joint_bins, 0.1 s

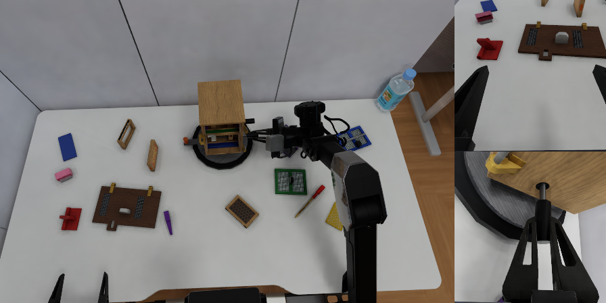R joints 9 135 -95 1 54 -81, 502 -111 65, 30 87 -39, 77 2 64, 14. L joints 2 1 -4 8 -1 1, 120 329 101, 99 2 -15, 1 -100 -4, 97. Camera 72 -12 879, 42 -1 -91, -5 -100 -1

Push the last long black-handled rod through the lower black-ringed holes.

129 128 128 127 127 129 0 128 128 128 128 128 128 255
